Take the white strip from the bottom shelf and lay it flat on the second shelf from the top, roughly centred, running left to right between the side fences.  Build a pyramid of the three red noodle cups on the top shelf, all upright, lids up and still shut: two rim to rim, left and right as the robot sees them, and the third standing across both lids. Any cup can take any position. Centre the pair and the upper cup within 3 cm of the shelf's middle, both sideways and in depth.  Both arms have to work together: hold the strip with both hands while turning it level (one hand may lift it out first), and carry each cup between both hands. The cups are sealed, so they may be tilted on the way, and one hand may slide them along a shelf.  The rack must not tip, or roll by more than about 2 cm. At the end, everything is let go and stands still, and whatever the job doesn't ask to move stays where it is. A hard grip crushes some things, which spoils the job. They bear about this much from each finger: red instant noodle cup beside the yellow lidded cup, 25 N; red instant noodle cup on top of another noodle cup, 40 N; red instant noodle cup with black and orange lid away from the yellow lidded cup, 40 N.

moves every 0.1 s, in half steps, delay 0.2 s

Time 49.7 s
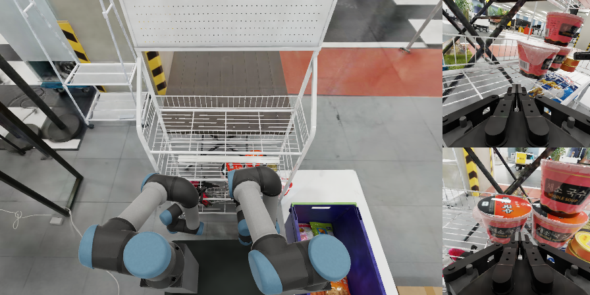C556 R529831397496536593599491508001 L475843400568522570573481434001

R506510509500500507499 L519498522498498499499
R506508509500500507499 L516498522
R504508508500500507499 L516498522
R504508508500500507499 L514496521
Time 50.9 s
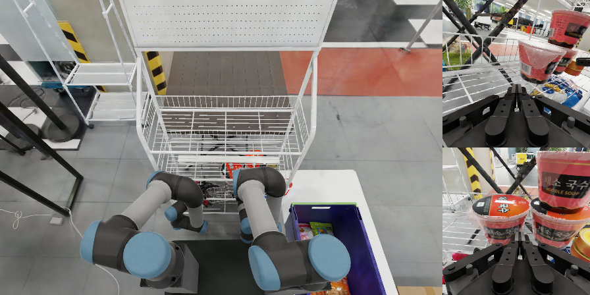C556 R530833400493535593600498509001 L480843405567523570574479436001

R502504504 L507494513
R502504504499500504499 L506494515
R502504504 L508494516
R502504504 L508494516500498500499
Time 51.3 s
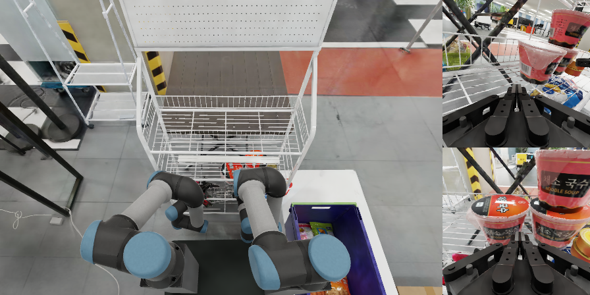C556 R531834400492535593600499509001 L481844406567523570574479436001

R502504504 L508494516
R500502503500500503499 L509494514
R500502503 L507494513
R500502503 L507494513
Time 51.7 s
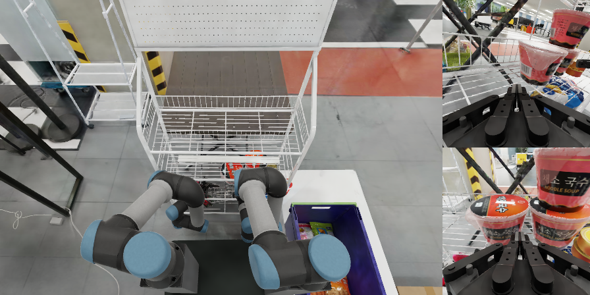C556 R531834401492535593600500509001 L481843407567524570574479436001

L506496512
L504496511
L503496510
L504494508
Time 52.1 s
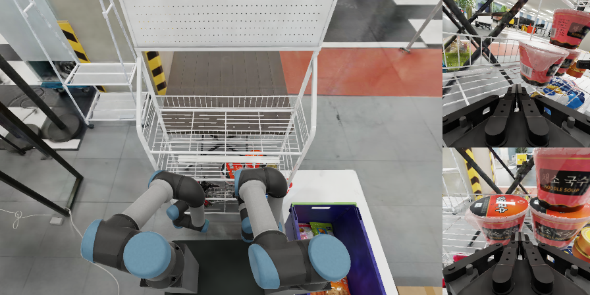C556 R531834401492535593600501509001 L482843407567524571574479437001

L502494507
L502494507
L502496504
hold
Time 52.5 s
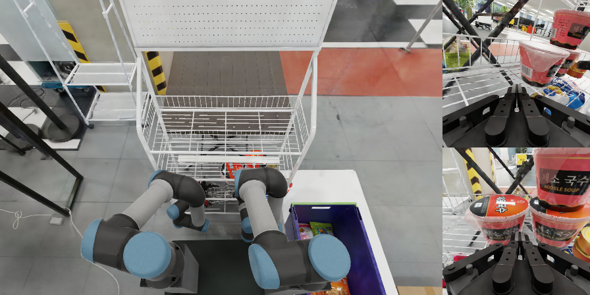C556 R531835401491535593600501509001 L482843408567523571574479437001

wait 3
R504504505501500506499 L507500508497500500499
R506508512500500510499 L514500518496500502499
R508510516500500513499 L521500526495500504499
R510514520501500516499 L526498532495500504499
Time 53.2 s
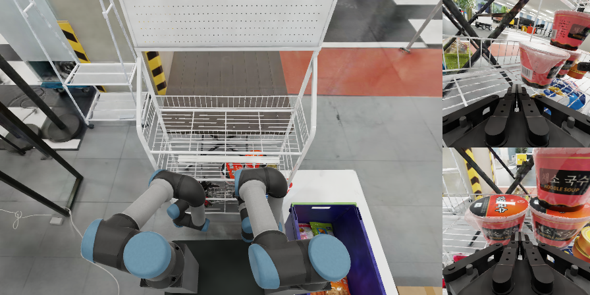C556 R531835401491535593600502509001 L483843409567524571575479437001

R510514523499500517499 L528498536495500504499
R512514524499500517499 L528496536495500504499
R512516524499500517499 L529496537494498505499
R512516524499498517499 L529496537494498505499
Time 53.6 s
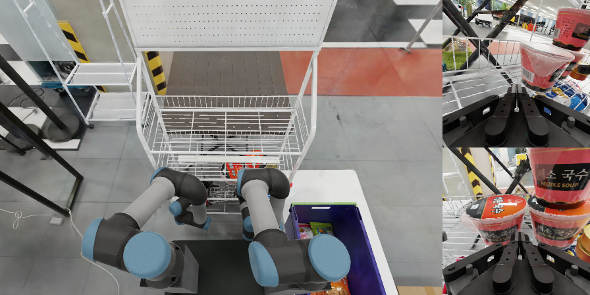C556 R532836403489534593599508509001 L485842412566526570575479437001

R512516524499498517499 L529496537494498505499
R511514526499498517499 L529498537494500505499
R511514526499500517499 L529498537495500504499
R511512526499500517499 L529498537495500504499
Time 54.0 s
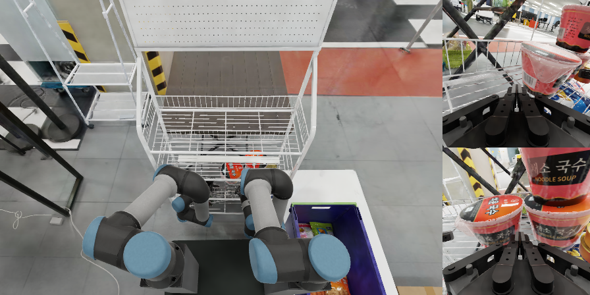C556 R533838406486534593599515509001 L489842417565529570576479438001

R511512526499500517499 L529496537495500504499
R509510524499498517499 L528496536495498504499
R509510524499498514499 L526496535495498504499
R506508522499498514499 L524496531
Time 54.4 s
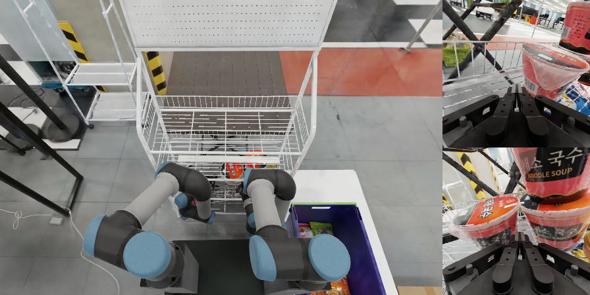C556 R535839409484533593597522509001 L492842421565532569576478439001

R506506522499498512499 L522496527495500504499
R504504521499498512499 L519496525
R504504518499498512499 L519498522
R502502517497498510499 L515498519
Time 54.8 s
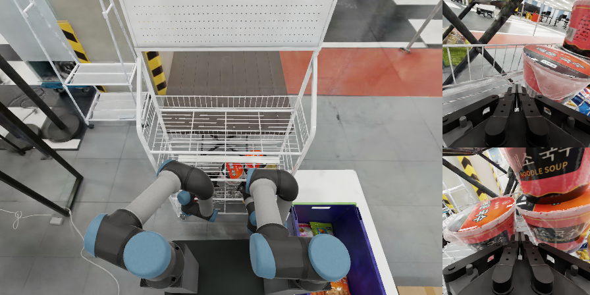C556 R535840412481532593596528510001 L496841425564535569577478440001

R503502515498498509499 L514498518498500503499
R502502514498498509499 L514498518
R502500514500498507499 L512496517
R499500514 L512498511
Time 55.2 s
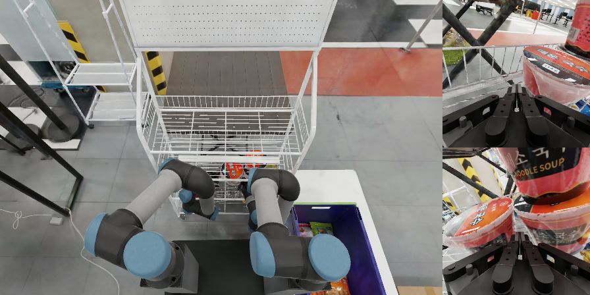C556 R536841414479532592594532510001 L497841427564536568577478440001

R497502513 L511500508
R496502512 L511502506
R494502511 L511502506
R494502508 L511502506
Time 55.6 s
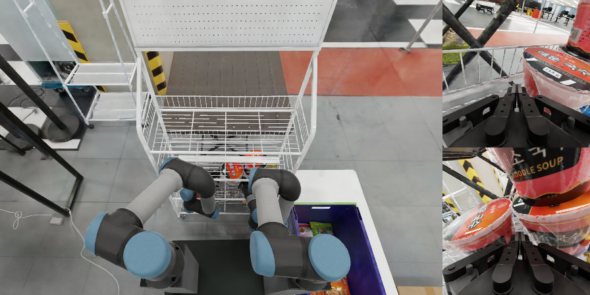C556 R536841416478532592594534511001 L499841428563537568577478440001

R492502507 L510504503
R492502507 L509504502
R492504507 L509506502
R494504505 L506506499
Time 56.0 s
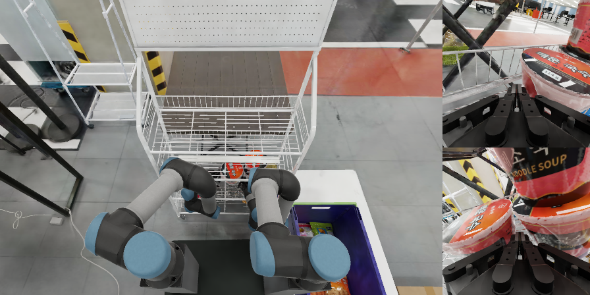C556 R535841417478532592593534511001 L500841429563537568577478440001

R492502504 L507506498
R492502504 L506506495
R490500503 L506506495
R490500503 L508506493
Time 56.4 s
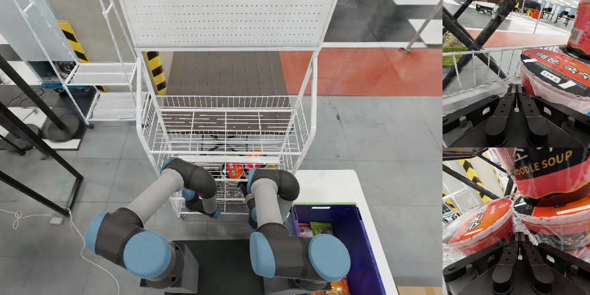C556 R534841417478532592593534511001 L501841430563537568577478440001

R490500503 L506506492
R490500503 L506506492
R490500503 L506506492
R490500503 L506506492
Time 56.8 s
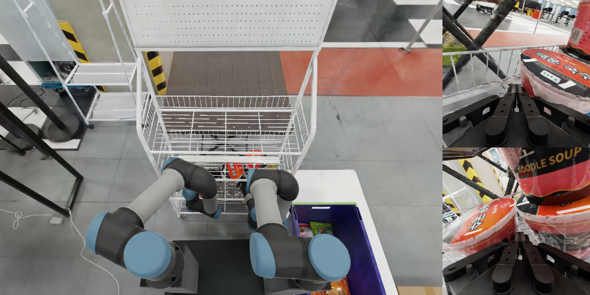C556 R534842418478532592593534511001 L502841430563537568577478440001

R492500501 L507506490
R492500501 L507506490
R490500500 L507506490
R491500498 L507506490
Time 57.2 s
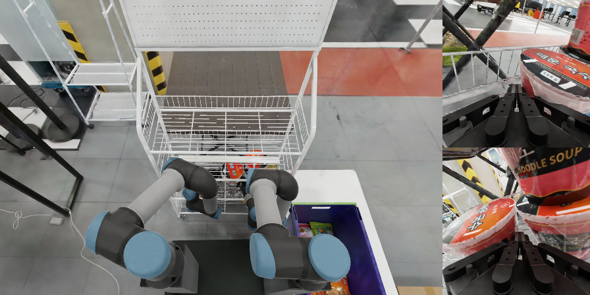C556 R534842418479532592594534510001 L502841430562537569578479441001

R491500498 L507506490
R491498498 L507506490
R491498498 L507506490
R483486492501498498499 L499496482500500497499
R477474485502496494499 L489486474502500494499
R467472477503496492499 L481486465502500491499
R464468475504494491499 L475484463503500490499
R459470474506494489499 L474486462503500490499
R458472473506494489499 L472490461504498488499
R461476478504494491499 L475494463503498490499
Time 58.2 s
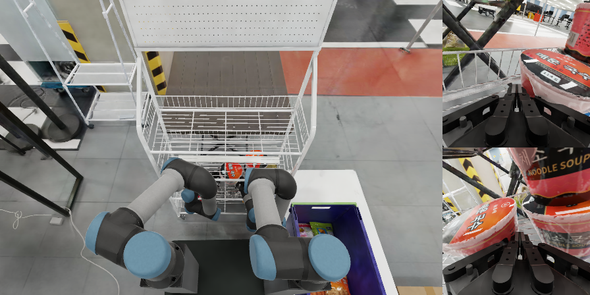C556 R531839415479532592595531511001 L499839427563534570578477442001

R461478478504494491499 L474498462503498490499
R460478477506494492499 L474498462503500490499
R458478476506494492499 L470500460503500490499
R457476474506494492499 L469500459503500490499
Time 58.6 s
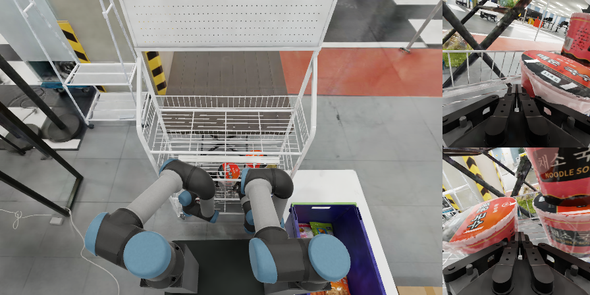C556 R528838412479532592596527512001 L496838424563531571578474442001

R461478478506496492499 L474500462503500492499
R461478478504496491499 L474500462503500492499
R461478478504496491499 L472500461503500492499
R458478476504494491499 L472500458502498491499
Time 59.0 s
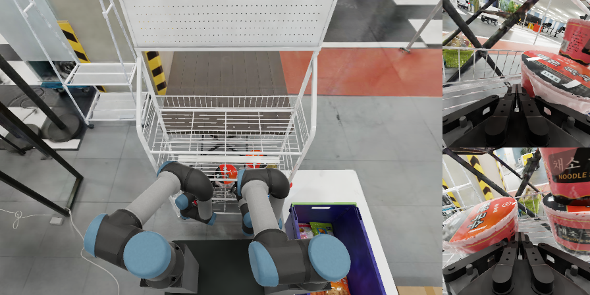C556 R524836408479531593596523514001 L491837419564527572577472443001

R457478474504494491499 L470500457502498491499
R461480478505494494499 L474500462502500491499
R461480478505494494499 L472500461502500491499
R460482477505494494499 L472502461500500493499
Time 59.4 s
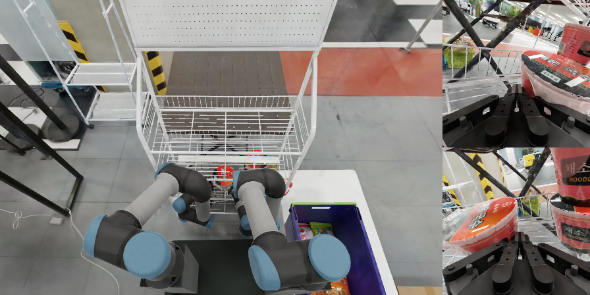C556 R521835405479531593597520515001 L488837416563524574577470443001

R458482476503494492499 L470502460500500493499
R457482474503494492499 L469502459502498491499
R461482478503496492499 L474502462500500493499
R460482477502496494499 L472502461500500493499
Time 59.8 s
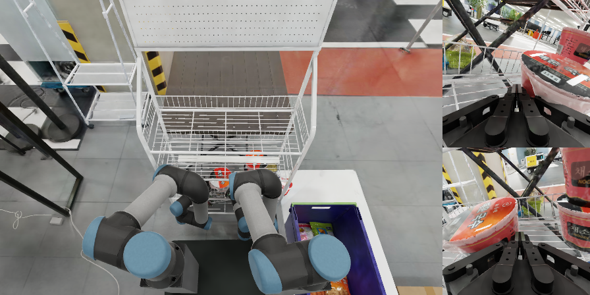C556 R516833401479531593597516517001 L484837412563521574576468444001

R459484478502496494499 L472502461500500493499
R457484477502496494499 L470502460500500493499
R455484476502494494499 L467502457500498493499
R460484480504494495499 L472502461
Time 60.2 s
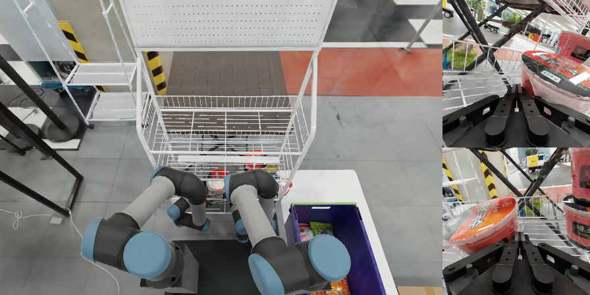C556 R513832398479532593598513517001 L481836409563520575576466445001

R460484477504494495499 L472502461
R458486476502496497499 L472504461499500494499
R457486474501496496499 L469504461
R454486475 L466504459499500494499
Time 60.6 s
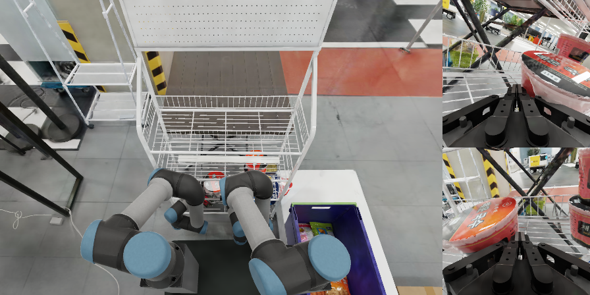C556 R509831395479532592598511519001 L477836405563518576576464446001

R459488478 L471504463
R459488478500496497499 L471502463
R459488478 L471502463497500498499
R457488477498496499499 L468502460
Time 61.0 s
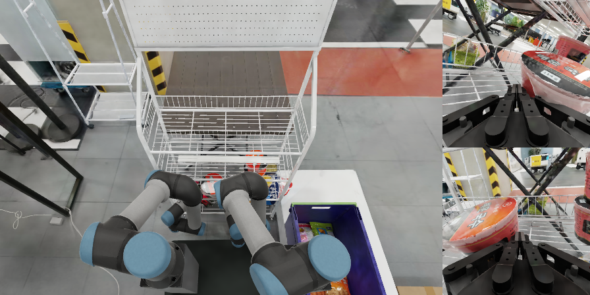C556 R505831391479532592598509519001 L473836401563517576576463446001

R455488476 L466502459495500496499
R459488478497496500499 L471502463
R459488478 L470500464
R459488478496498499499 L470500464496500499499
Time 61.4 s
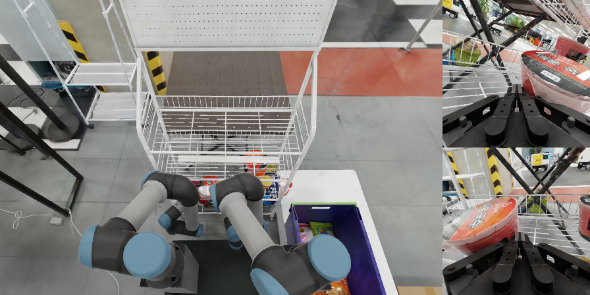C556 R501830388478533592598508520001 L469836398562517576576461447001

R457488477 L466500462
R455488476494498501499 L465500460494500501499
R460488480 L470498467
R459488478 L470496467494502501499
